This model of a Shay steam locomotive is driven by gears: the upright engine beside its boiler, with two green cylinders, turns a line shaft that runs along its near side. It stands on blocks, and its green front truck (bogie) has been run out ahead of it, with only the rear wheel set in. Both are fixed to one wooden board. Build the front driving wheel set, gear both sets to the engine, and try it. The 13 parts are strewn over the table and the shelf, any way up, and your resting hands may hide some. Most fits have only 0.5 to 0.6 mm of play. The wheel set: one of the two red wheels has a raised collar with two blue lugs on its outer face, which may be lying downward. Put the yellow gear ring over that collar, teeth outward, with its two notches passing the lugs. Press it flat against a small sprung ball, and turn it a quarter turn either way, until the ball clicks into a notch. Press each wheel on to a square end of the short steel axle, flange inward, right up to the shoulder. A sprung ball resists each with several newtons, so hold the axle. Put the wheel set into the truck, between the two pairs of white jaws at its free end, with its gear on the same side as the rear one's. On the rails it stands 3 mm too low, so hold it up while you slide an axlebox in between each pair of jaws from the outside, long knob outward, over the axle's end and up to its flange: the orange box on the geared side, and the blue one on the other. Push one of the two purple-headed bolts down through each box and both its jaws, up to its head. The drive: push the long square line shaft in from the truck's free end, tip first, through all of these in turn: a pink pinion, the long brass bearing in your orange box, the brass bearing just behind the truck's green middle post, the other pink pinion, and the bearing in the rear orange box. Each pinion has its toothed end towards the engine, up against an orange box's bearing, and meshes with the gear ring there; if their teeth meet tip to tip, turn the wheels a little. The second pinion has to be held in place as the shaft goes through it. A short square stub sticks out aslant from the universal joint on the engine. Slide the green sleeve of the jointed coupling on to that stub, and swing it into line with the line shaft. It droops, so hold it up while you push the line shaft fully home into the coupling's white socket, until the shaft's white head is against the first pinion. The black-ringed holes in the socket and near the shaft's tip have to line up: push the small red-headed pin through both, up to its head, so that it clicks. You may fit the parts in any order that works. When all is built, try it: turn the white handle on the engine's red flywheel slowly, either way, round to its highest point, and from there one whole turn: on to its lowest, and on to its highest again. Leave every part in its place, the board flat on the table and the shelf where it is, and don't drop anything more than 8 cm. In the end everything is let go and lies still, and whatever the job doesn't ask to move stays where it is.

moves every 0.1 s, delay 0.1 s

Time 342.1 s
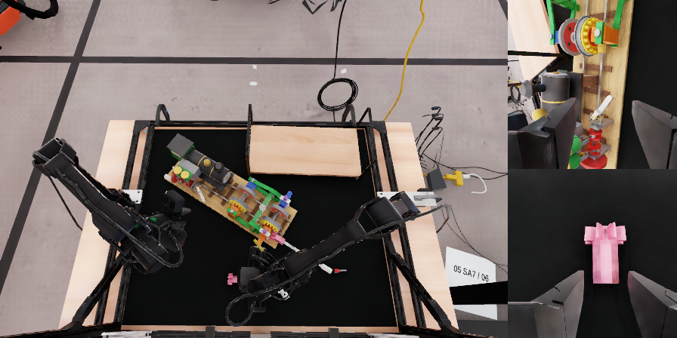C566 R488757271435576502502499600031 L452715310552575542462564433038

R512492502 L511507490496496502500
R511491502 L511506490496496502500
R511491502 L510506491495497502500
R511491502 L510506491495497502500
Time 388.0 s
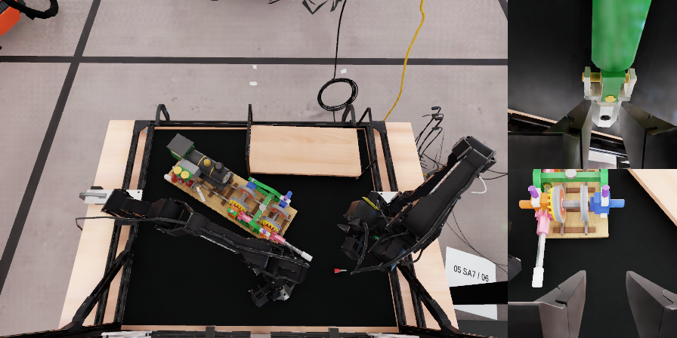C566 R558712306447577535554498584028 L523761257529585456583500555017

L499501500500500500492
hold
hold
hold
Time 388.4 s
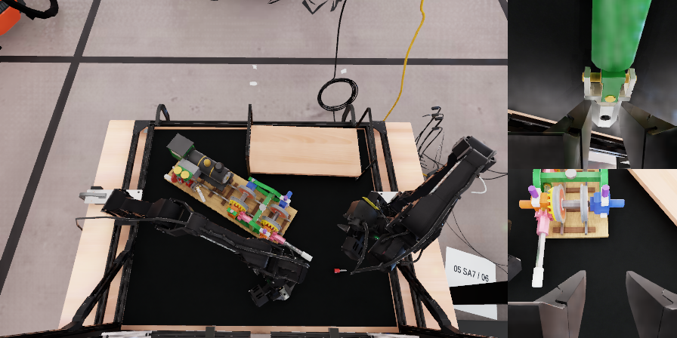C566 R558712306447577535554498584028 L523761258529585456583500555017

hold
L500494500
L500488500
L500485499
L500489499
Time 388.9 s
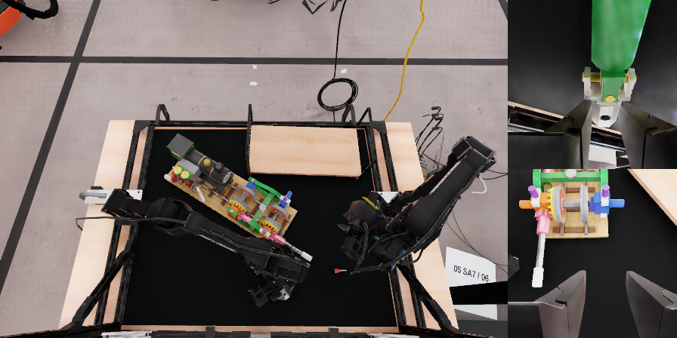C566 R558712306447577535554498584028 L523757257530585456583500555017

L499490500
L500487501
L499485500
L500489500
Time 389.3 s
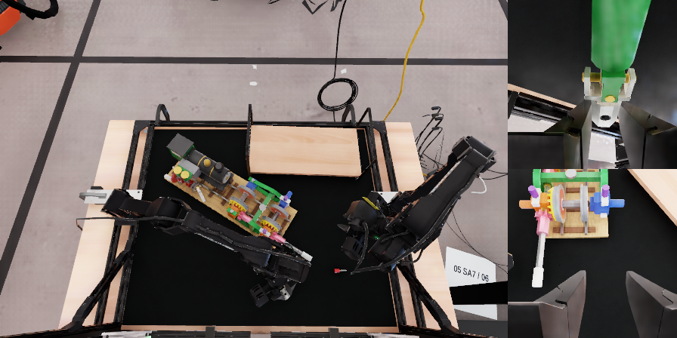C566 R558712306447577535554498584028 L523752258529585456583500555017

L500496500
hold
hold
hold
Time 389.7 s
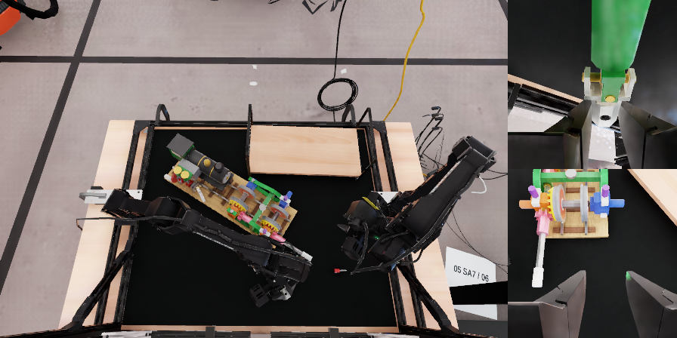C566 R558712306447577535554498584028 L523751258530585456583500555017

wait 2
L495500502
L488500504
L486500506
L486500505500501500490
L487499506
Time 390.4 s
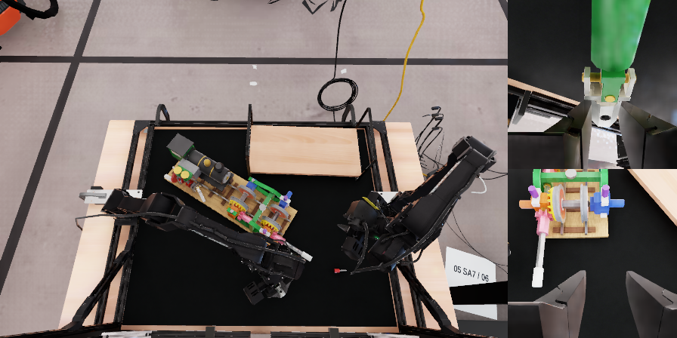C566 R558712306447577535554498584028 L518751260529585456584500555017

L491500504
L491500503
L489499505500501500490
L486500506
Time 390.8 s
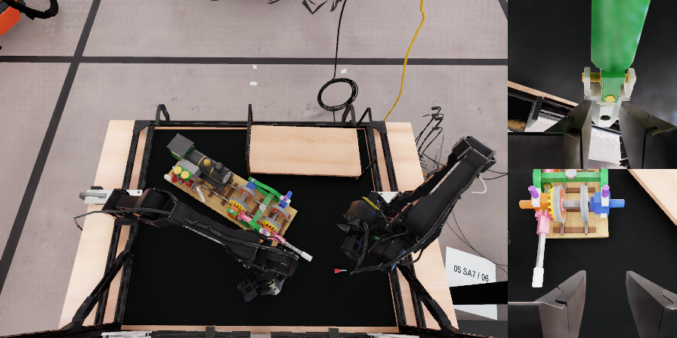C566 R558712306447577535554498584028 L514751261529585456584500554017

L486499506
L486499505500501500490
L486499506
L486499505
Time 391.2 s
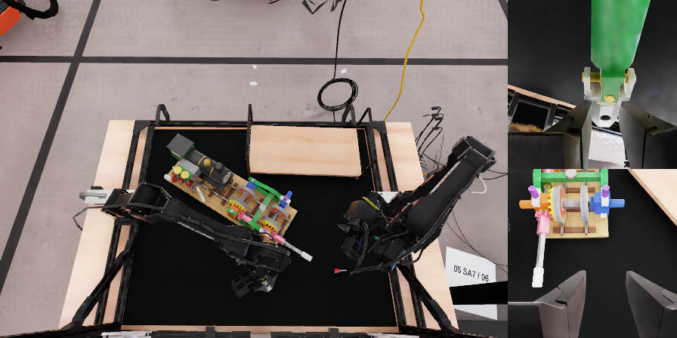C566 R558712306447577535554498584028 L509751264528585455585500553017

L487500505
L487499505500501500490
L487499506
L486500506
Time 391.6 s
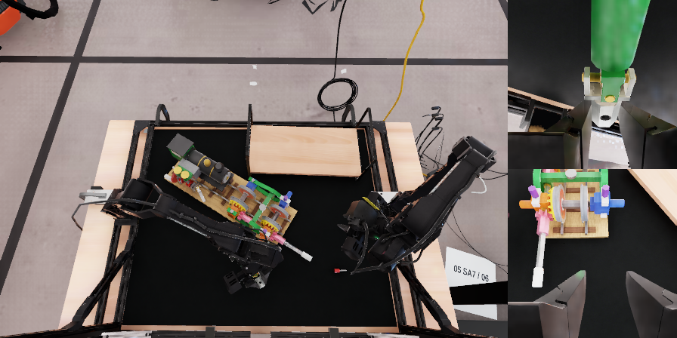C566 R558712306447577535554498584028 L503750266528585455585500553017

L486499506
L486499505500501500490
L486500506
L487500506
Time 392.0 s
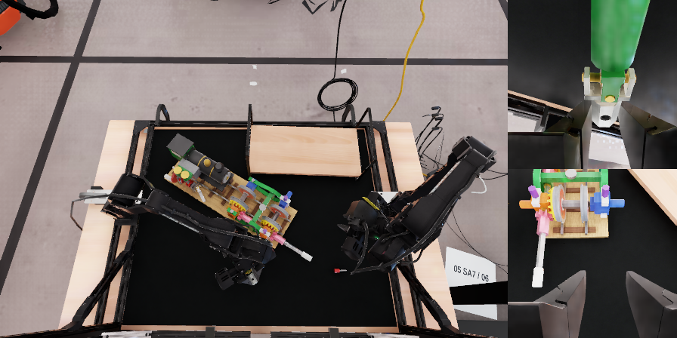C566 R558712306447577535554498584028 L497750268527585455586500552017

L486500506500501500490
L492499504
L491499503
L489500504
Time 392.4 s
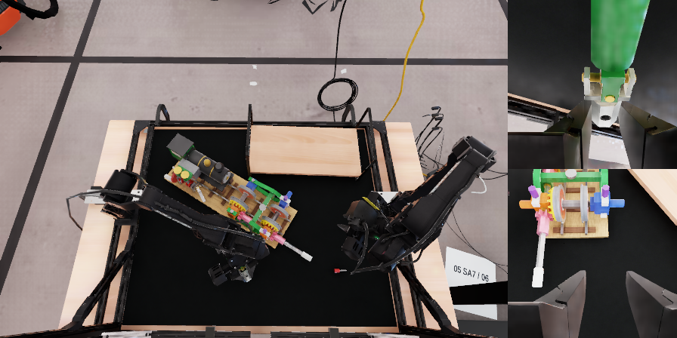C566 R558712306447577535554498584028 L493750270527585454586500551017

L486500505500501500490
L486500506
L486500505
L487500505
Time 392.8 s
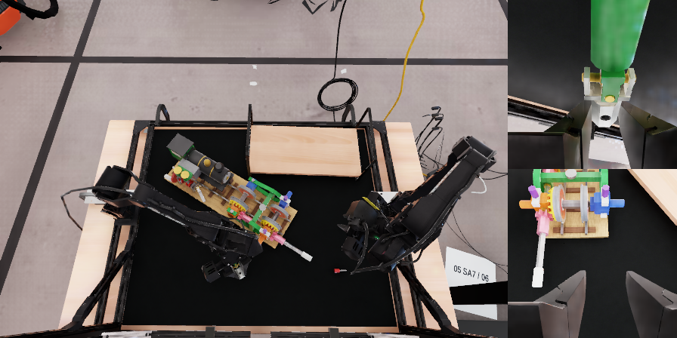C566 R558712306447577535554498584028 L487750273527585454586500550017

L490500504500501500490
L491500505
L491500504
L493500503
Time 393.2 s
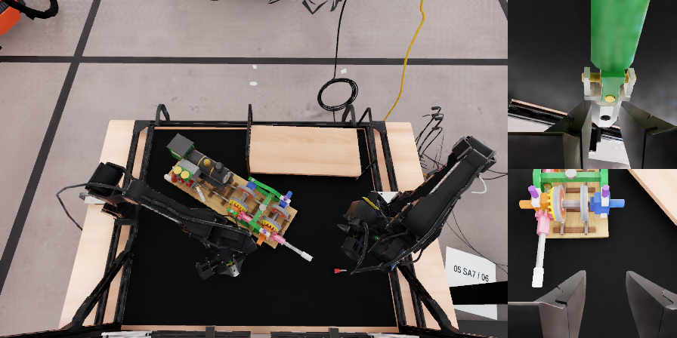C566 R558712306447577535554498584028 L484750274526585454587500550017

L495501502
L495503502
L495504502
L495504501500501501490
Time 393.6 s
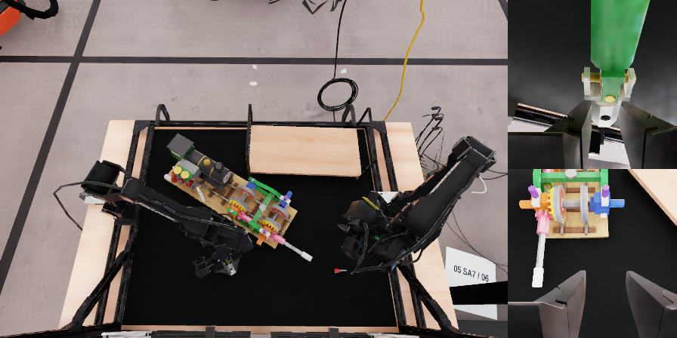C566 R558712306447577535554498584028 L482750275526585454587500550017

L496503501
L497502501
L496503502
L496502502
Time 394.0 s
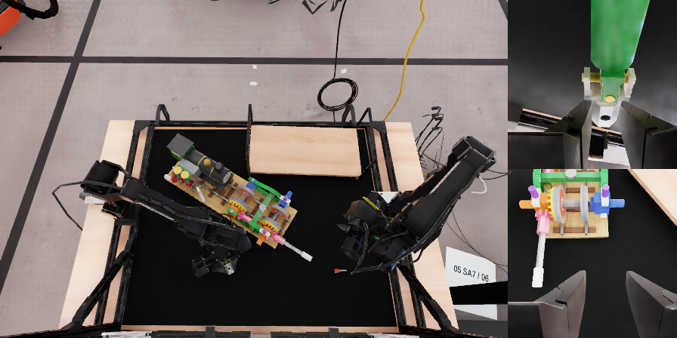C566 R558712306447577535554498584028 L480752276525585454587501549017

L496503501
L497503501
L496504501
L496503502
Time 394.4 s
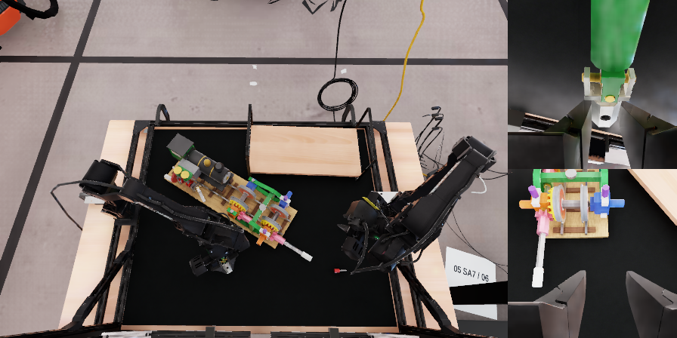C566 R558712306447577535554498584028 L478753276525585454587501549017

L496503502
L496502502
L498501501
hold
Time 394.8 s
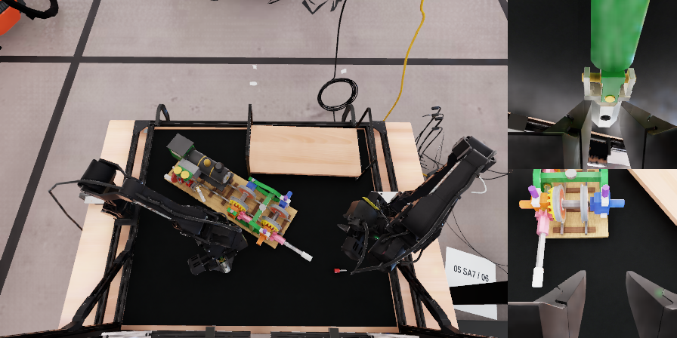C566 R558712306447577535554498584028 L477754277525585454587501549017

hold
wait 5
L500503500
L500505500
L500507500
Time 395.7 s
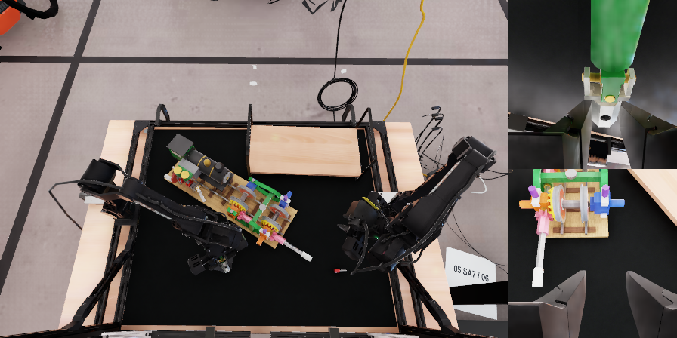C566 R558712306447577535554498584028 L477754277525585454587500549017

L499507500
L499506500
L500505500501501500490
L500505500
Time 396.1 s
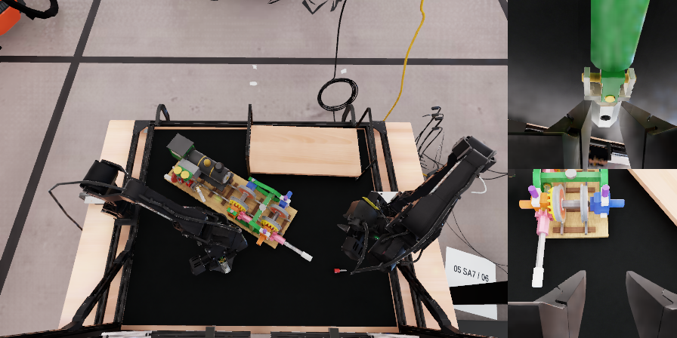C566 R558712306447577535554498584028 L477756277525585454587500549017

L499505500
L500506500
L499506500
L499505500
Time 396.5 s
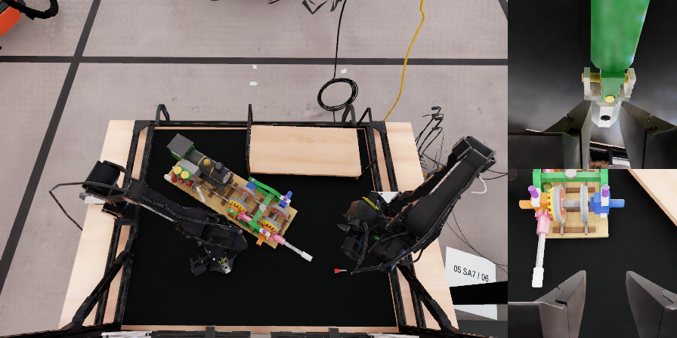C566 R558712306447577535554498584028 L477758277525585454588500548017

L499505500
L500505501
L500506501
L499507500
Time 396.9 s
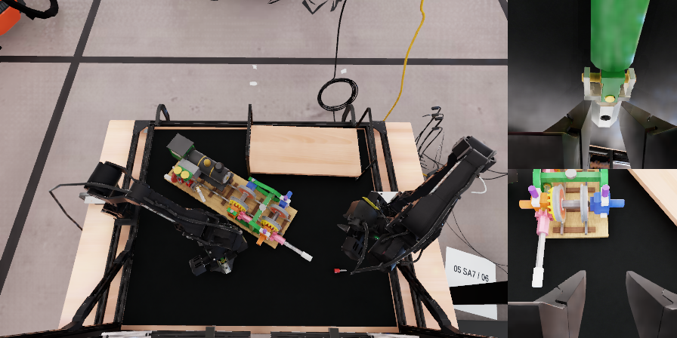C566 R558712306447577535554498584028 L477760277525585454588500548017

L499504500
hold
hold
hold
